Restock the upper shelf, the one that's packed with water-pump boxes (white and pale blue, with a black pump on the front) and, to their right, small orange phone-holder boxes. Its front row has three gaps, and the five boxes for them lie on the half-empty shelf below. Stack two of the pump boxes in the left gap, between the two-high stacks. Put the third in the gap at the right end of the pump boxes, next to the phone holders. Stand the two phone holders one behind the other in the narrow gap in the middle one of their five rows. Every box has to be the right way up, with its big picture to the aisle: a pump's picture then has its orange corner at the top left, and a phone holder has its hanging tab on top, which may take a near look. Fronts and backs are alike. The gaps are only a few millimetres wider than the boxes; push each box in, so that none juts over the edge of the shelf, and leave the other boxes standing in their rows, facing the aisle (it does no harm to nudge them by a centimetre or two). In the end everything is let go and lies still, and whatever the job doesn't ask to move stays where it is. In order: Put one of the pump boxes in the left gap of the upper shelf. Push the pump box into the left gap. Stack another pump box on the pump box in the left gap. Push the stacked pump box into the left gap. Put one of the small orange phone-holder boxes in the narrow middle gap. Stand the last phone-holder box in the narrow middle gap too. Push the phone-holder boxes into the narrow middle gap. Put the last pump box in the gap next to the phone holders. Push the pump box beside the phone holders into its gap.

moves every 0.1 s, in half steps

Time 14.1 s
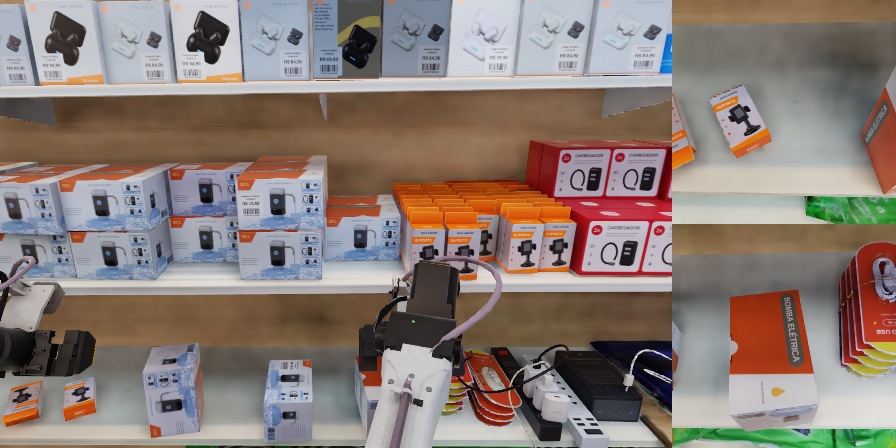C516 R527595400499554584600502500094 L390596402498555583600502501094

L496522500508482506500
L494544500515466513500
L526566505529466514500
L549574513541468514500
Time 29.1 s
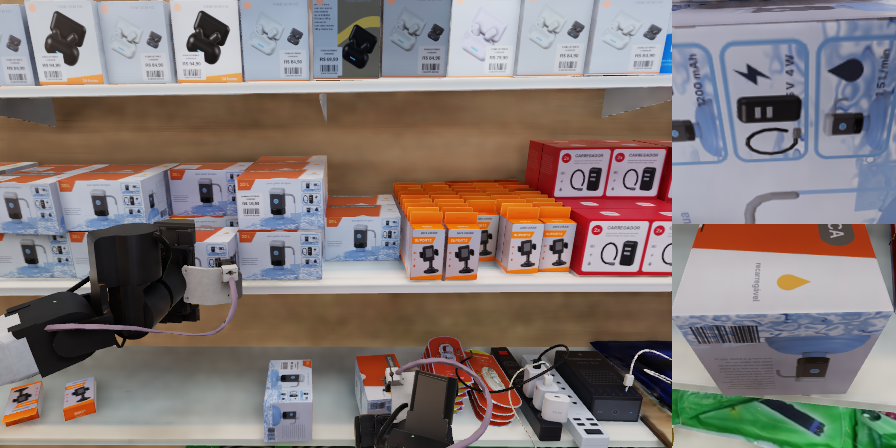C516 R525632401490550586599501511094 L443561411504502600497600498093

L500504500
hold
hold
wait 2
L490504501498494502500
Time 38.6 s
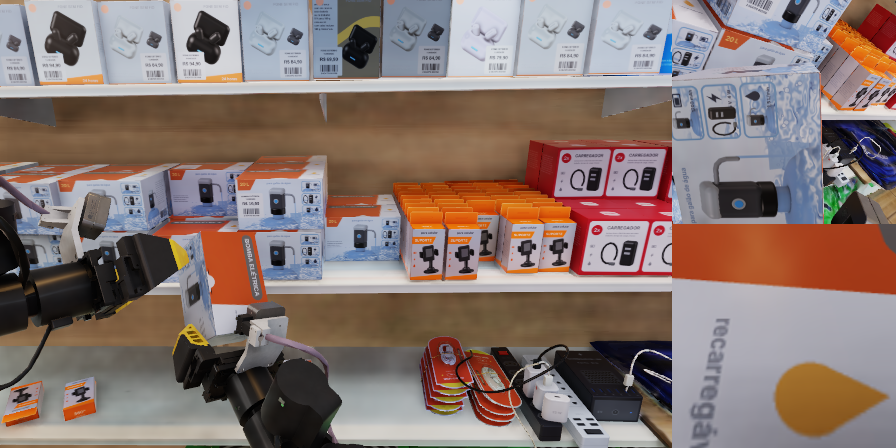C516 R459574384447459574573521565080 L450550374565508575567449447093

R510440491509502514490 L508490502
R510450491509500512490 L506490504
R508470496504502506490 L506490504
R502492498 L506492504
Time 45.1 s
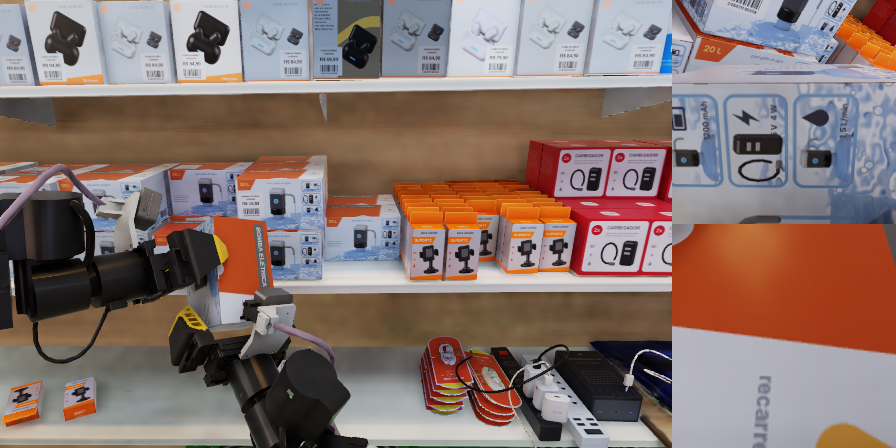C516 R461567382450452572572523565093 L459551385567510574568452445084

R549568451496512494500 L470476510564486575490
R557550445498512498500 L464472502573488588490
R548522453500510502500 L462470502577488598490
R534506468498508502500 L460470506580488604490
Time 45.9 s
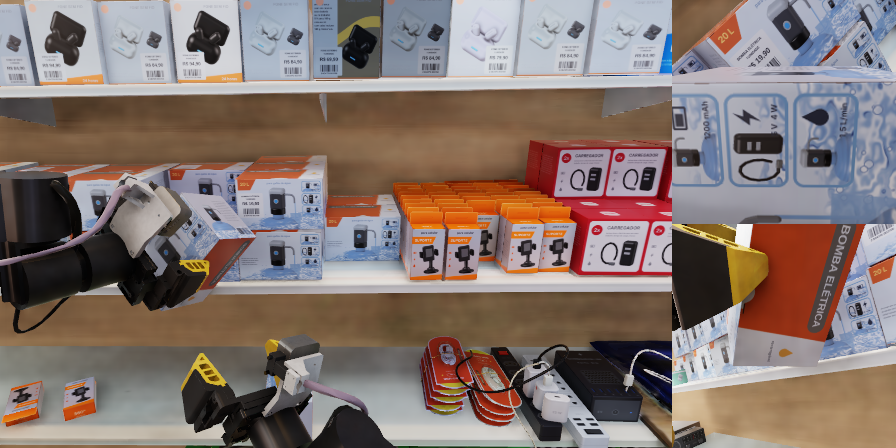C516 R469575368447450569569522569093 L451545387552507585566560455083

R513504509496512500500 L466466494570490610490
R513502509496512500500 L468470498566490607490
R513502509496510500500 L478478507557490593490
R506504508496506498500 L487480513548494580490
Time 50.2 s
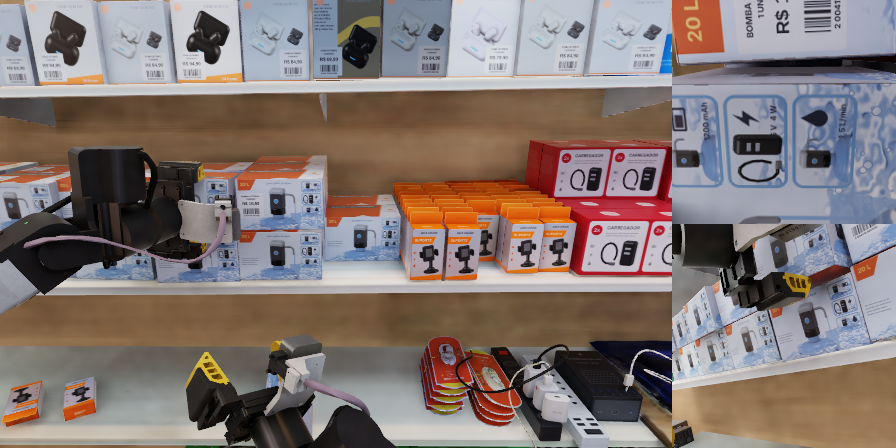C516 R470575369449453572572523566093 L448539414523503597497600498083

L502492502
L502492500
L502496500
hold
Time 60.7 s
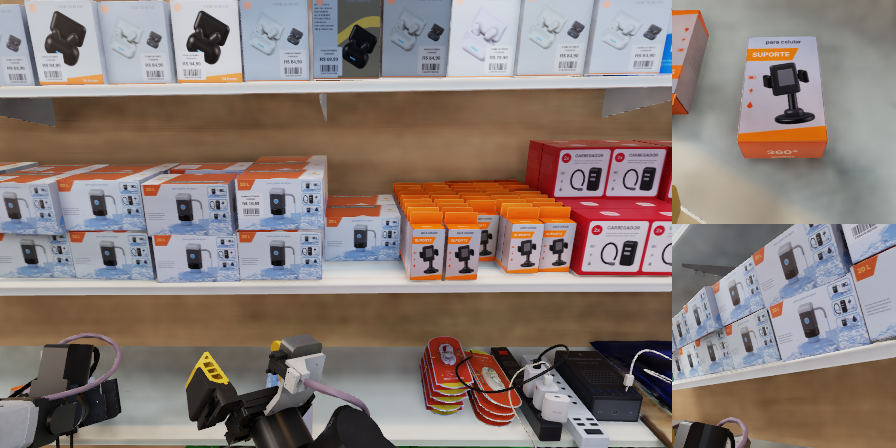C516 R470575369449453572572523566094 L382634419460551576588500547085

hold
L493512514
L486522529498504500500
L478538537494502498500
L476546539492504498500
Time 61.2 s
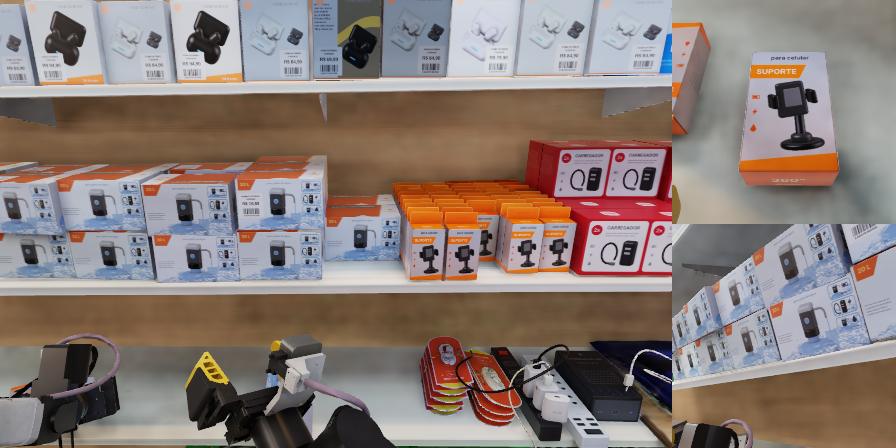C516 R470575369449453572572523566094 L379636423458549576588500548085

L480540543494504496500
L482538543494504496500
L484538541496504496500
L484536537496504496500
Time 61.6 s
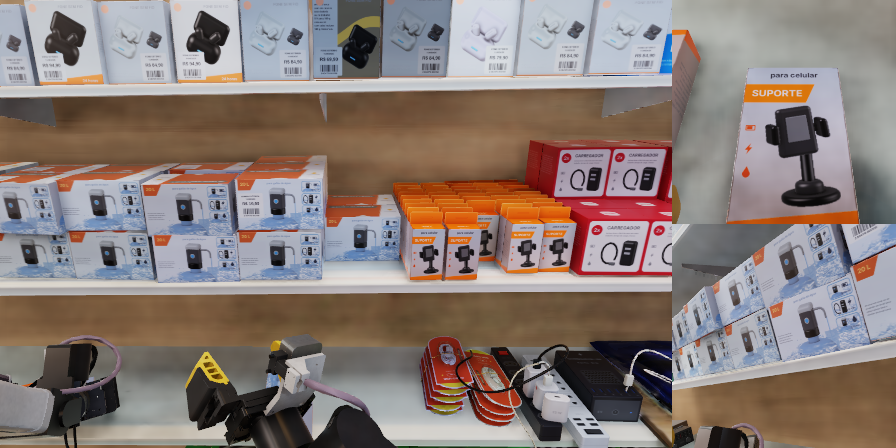C516 R470575369449453572572523566094 L375639429457549576587501549085

L491530523494504496500
L499522512496504496500
L502514508
L502514506
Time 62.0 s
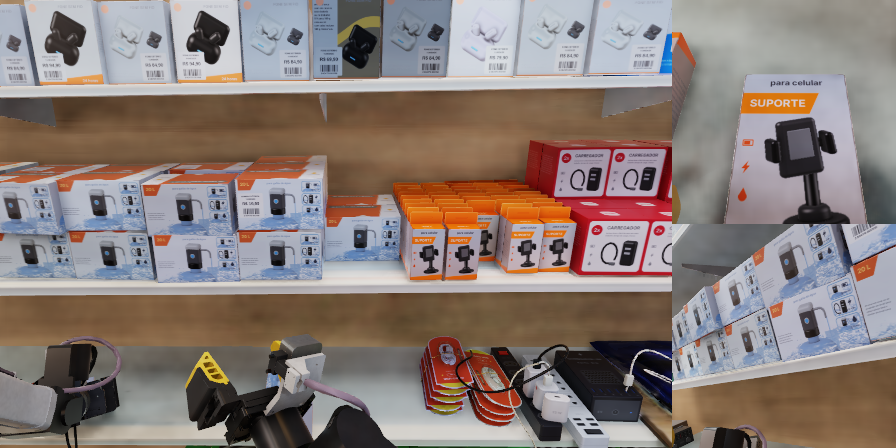C516 R470575369449453572572523566094 L373641432457549576587501549085

L502518504496504496500
L502516504496504496500
L502512502
L502506502
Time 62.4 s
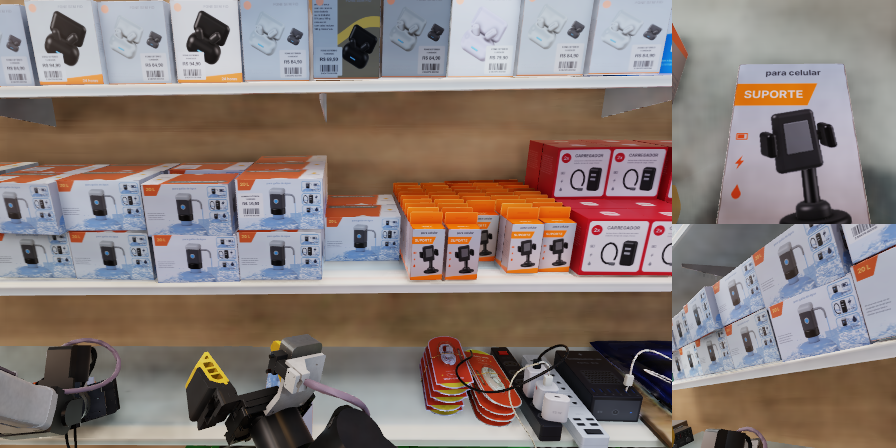C516 R470575369449453572572523566094 L374642432458550576588501548085

hold
hold
hold
hold
hold
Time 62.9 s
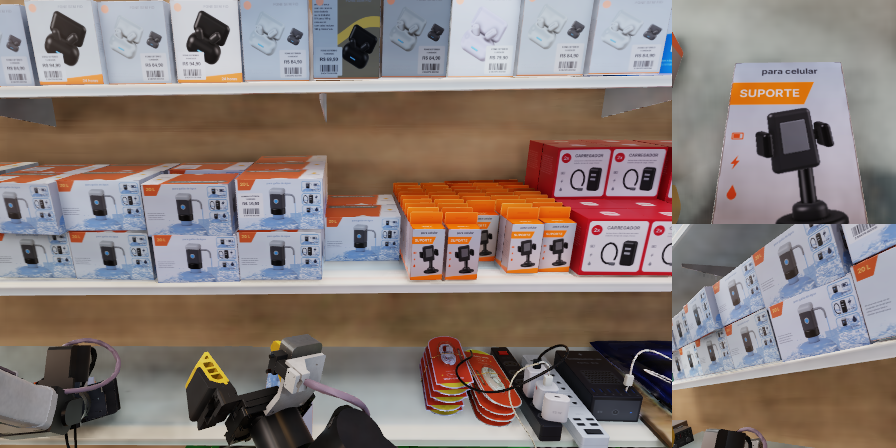C516 R470575369449453572572523566094 L374643432459551576588500547085

L500500500500498500460
L500500500498500500460
L500500500500500500460
L500500500500500500460
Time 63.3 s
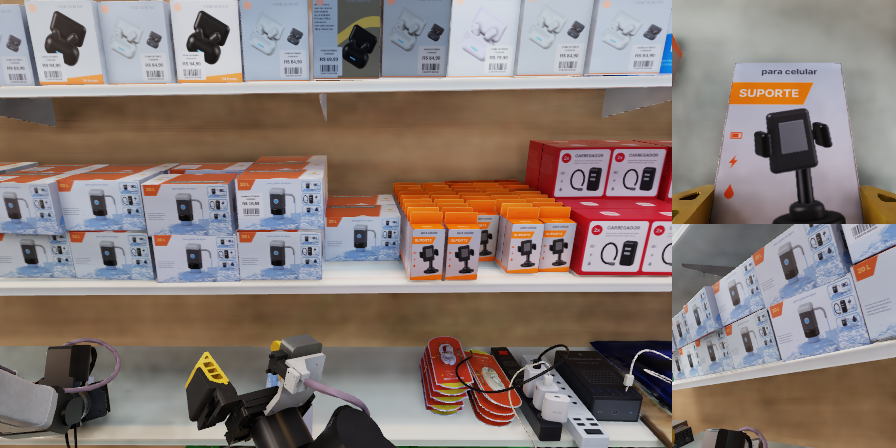C516 R470575369449453572572523566094 L374643432459551576588500547050

L500502498500500500460
L500502498500500500460
hold
L501466488502498506490
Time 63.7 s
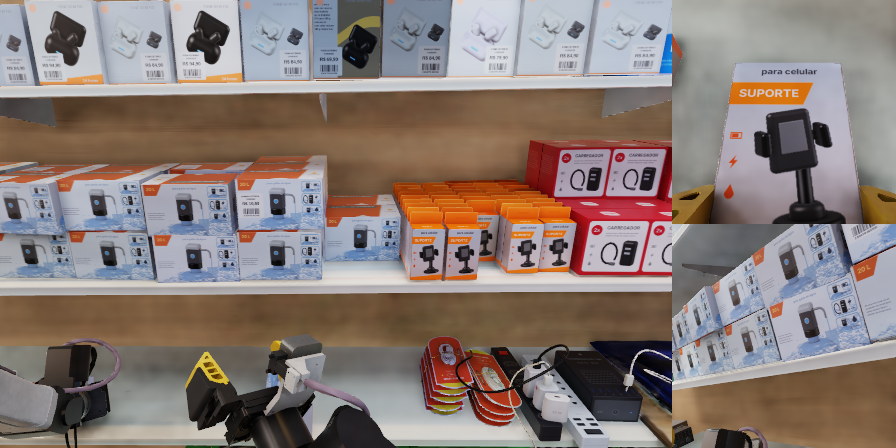C516 R470575369449453572572523566094 L374643432459551576588500547050

L503432478505498514490
L548436465505510524490
L590448463512522531490
R502474498496488508500 L636466459512534537490
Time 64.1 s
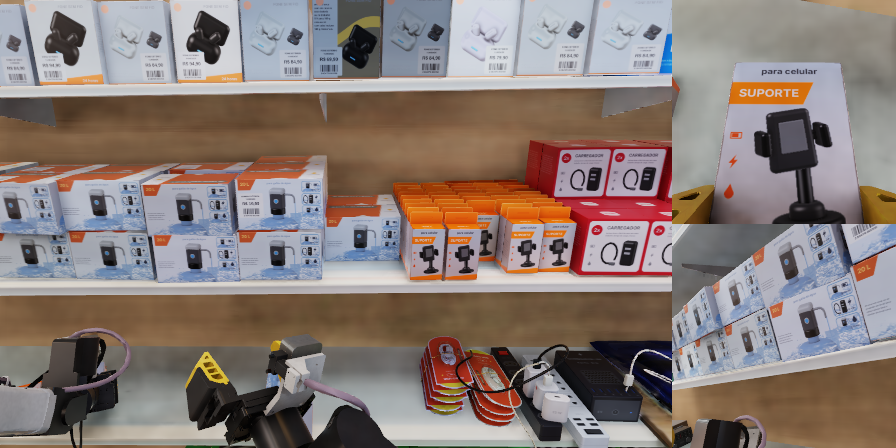C516 R470575369449453572572523566094 L381633430461544581591505542050

R504448496493478516500 L646484454512538539490
R525446513485478515500 L648472456516538541490
R544458530477484511500 L644460456518538541490
R553480549462492504500 L646446462520536539490
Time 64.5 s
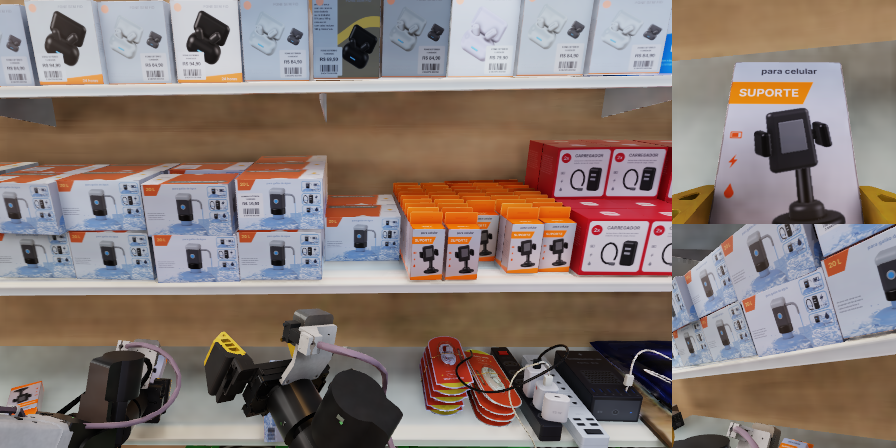C516 R476573377449465579575527560094 L414626425482527595597520513050

R547486556450494501500 L649432470524536539490
R542484542442492503500 L648436466524534539490
R534484530436490503500 L650440464524534539490
R535492512430490508500 L652456456524534537490
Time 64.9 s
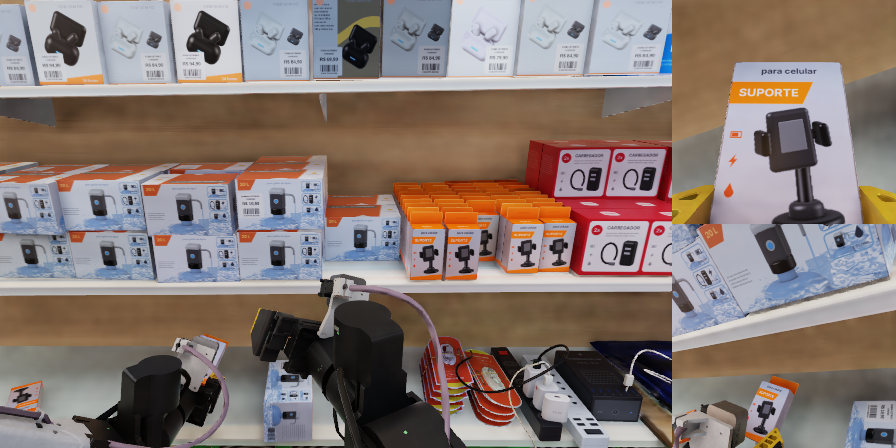C516 R489575387457501590583541539094 L442616419504511599593535492050

R538494504428492510500 L654468450522532537490
R550512499427498516493 L653488440518530537490
R558524503425502518493 L653498432518530535490
R564542501423508526500 L648502424518530531490
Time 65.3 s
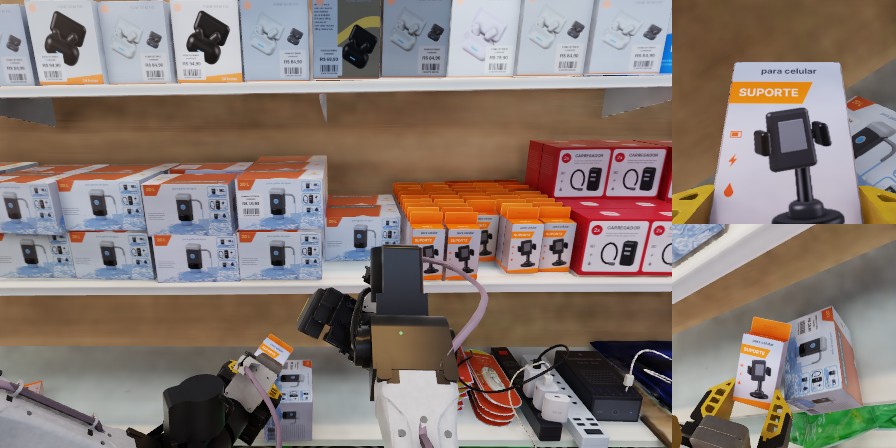C516 R502580388467540585583555507087 L467614410523503597584549478050

R566546502426510532500 L648504420516528529490
R548544503438510531500 L632498421515526523490
R534538506450508531500 L616488424515524515490
R504540506473502517500 L581482442513518509490
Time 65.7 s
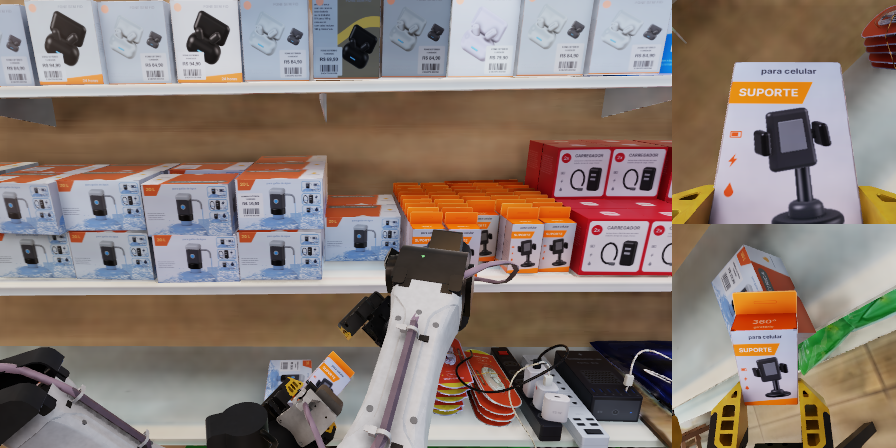C516 R514592389465571561569564465087 L493615396543499590571562467050

R484544509488498507500 L558478457510512505490
R470540510500492502500 L529484474506506502490
R466542510498492502500 L515490485
R476530505 L506494492
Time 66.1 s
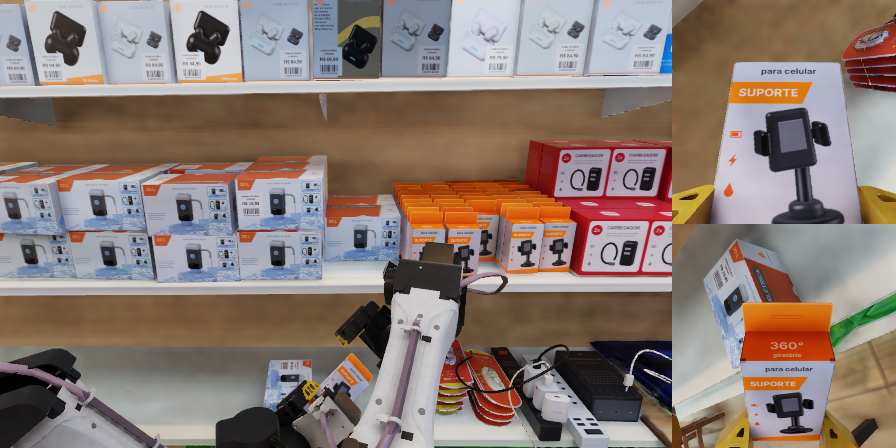C516 R512597392463571560569564467087 L498613393546497589568565466050

R484520497 L504494492
R492512494 L504494492
R492508494 L504494492
R492510494 L504494494
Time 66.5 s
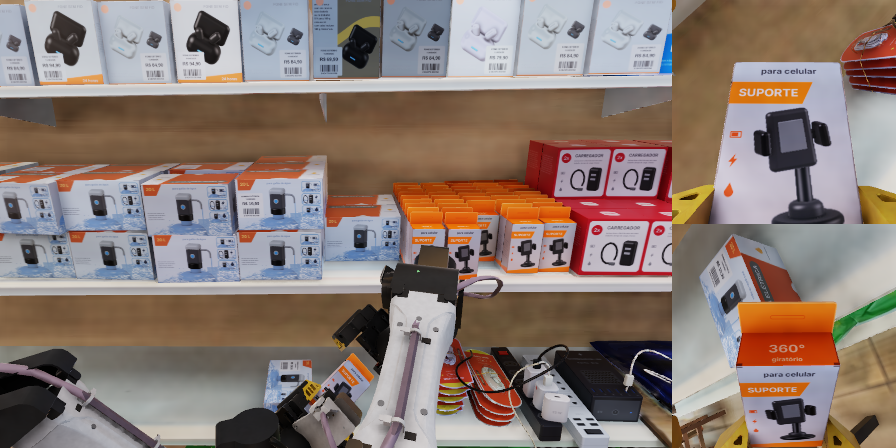C516 R511598392462572559569564466087 L498613392547496588569565466050

R494506494 L502496496
R496504496
hold
hold
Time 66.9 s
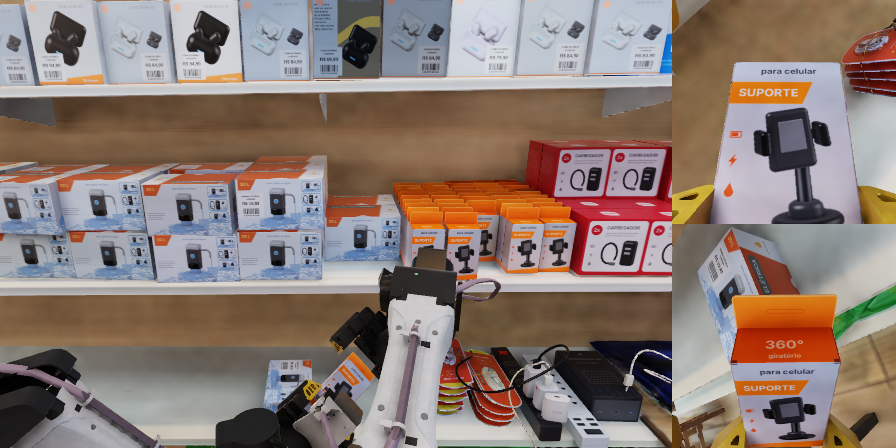C516 R510599392462572558569564466087 L499612392546496589569564467050

hold
hold
R494510504502504500500
R488520509504510498500
R483528511502510500500
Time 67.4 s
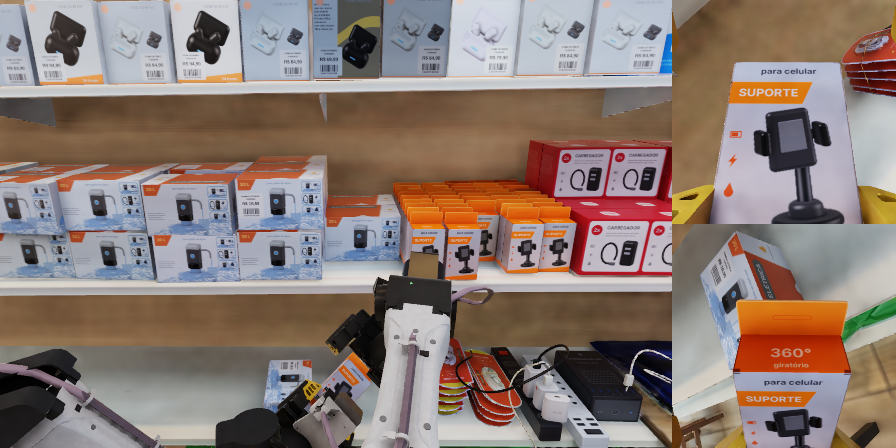C516 R508601393463570561570564468087 L499612392546496589569564467050

R483530515498508500500
R485532517496506500500
R487530519496502500500
R495520510
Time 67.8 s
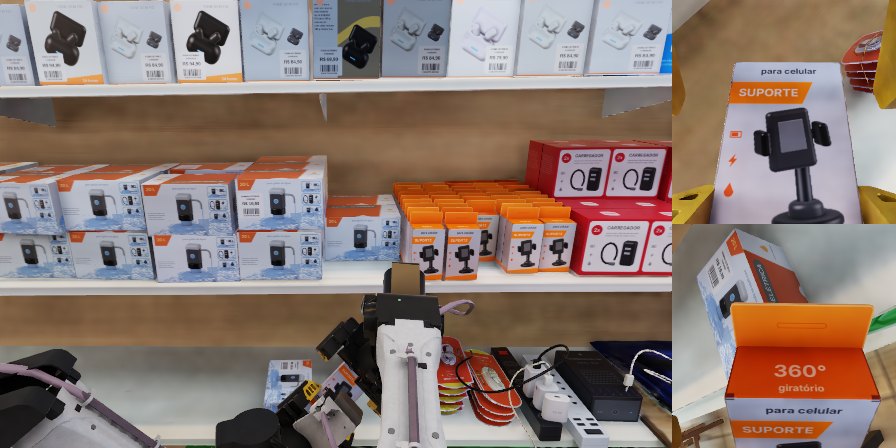C516 R505605396464570562569565468087 L499612392546496589569564467050

R500510506
R502506504
R502506504
R502506504
R502506502
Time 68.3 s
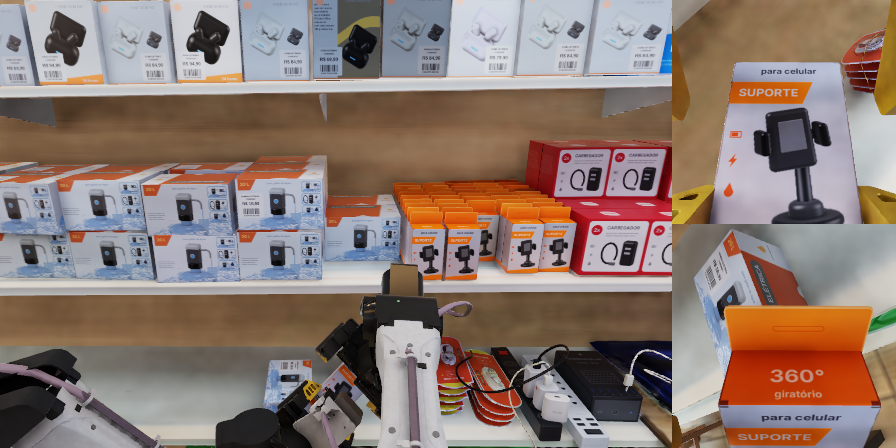C516 R505606396464570562569564467087 L499612392546496589569564467050

R502504502
hold
hold
hold
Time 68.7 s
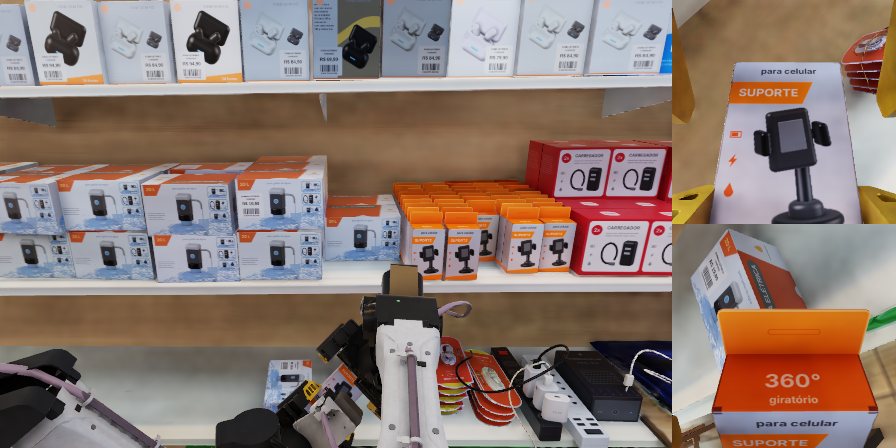C516 R505606396464570561569564467087 L499612392546496589569564467050

hold
hold
R500500500500502500460
R500500500500502500460
R500500500500500500460
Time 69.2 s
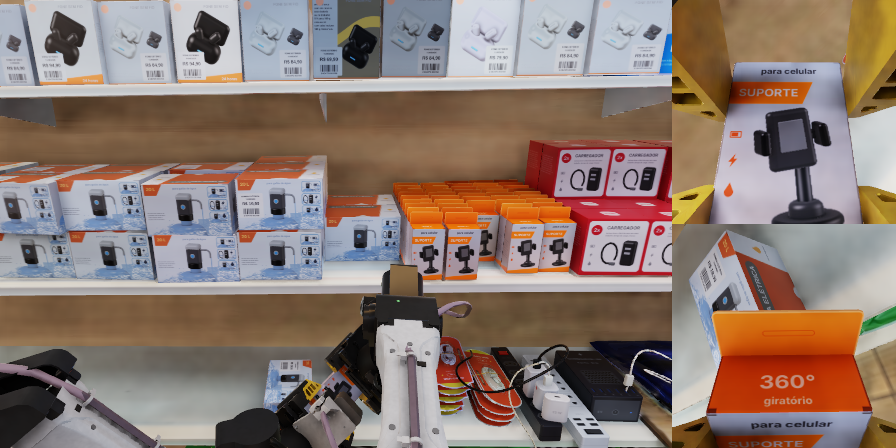C516 R505606396464571561569564466049 L498612392546496589569564467050

R498498500500500500460
R498498500500500500460
R498498500500500500460
R498498500500500500460
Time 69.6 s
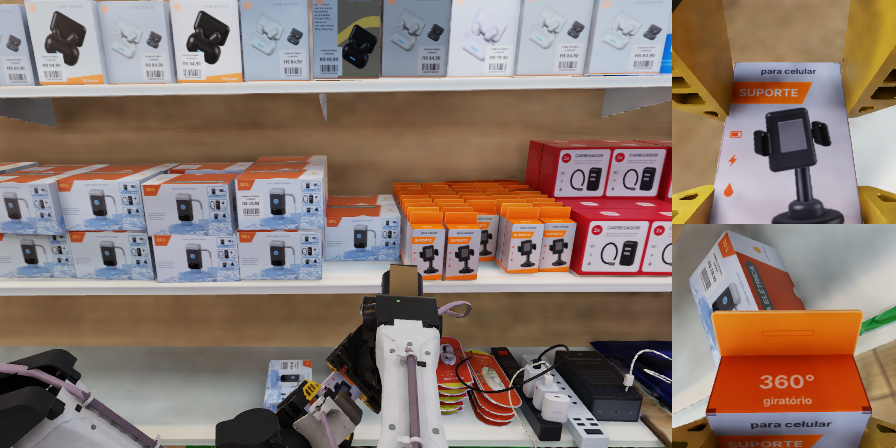C516 R505606397465571561569564466048 L498612392546496589569564467050

L500502500500500500537
L500502500500500500537
L500502502500500500529
hold
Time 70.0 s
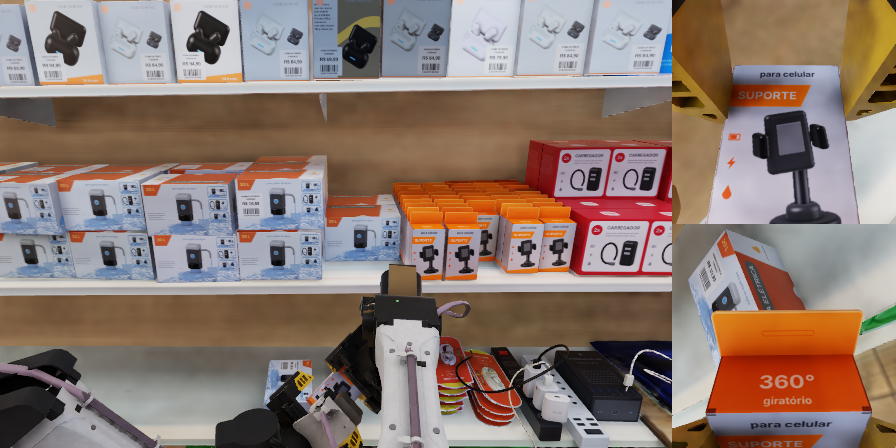C516 R505606397465571561569564466048 L499612391546496589569564467085

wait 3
L471508476498496502500
L443516449498492504500
L430516432496494500500
L430504434496496492500
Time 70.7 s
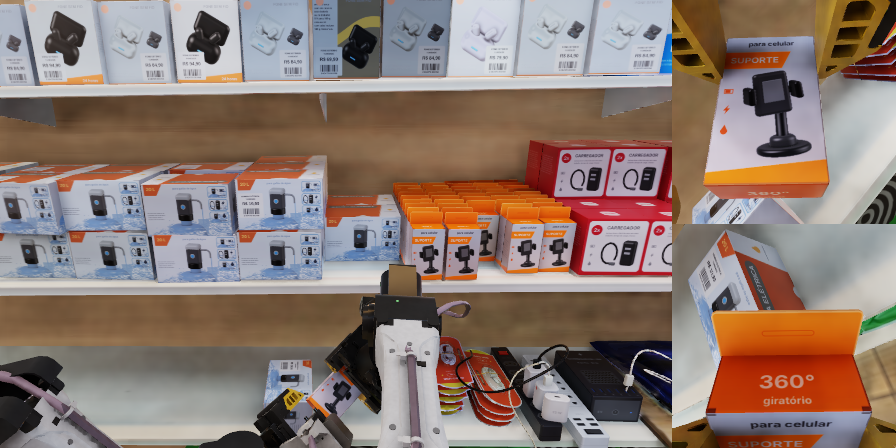C516 R505606397465571561569564466048 L494615383547498588568565466085

R516450495525486489490 L415498481489490485500
R530402490549474477490 L397504522483486481500
R565364482566476460490 L367512551477478477500
R585352475571480450490 L345516566473472473500
